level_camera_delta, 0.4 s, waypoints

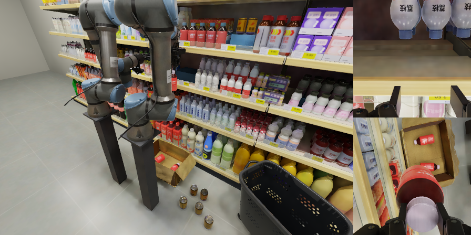R -27 338 1157, 0 100 -1, -70 -1 -71, 33. L -190 244 1273, 60 -7 80, -80 1 60, 54. Camera 1298, 0 54 84, 100 0 0

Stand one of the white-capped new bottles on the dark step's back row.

R505417528501502500468 L568500403501512500499
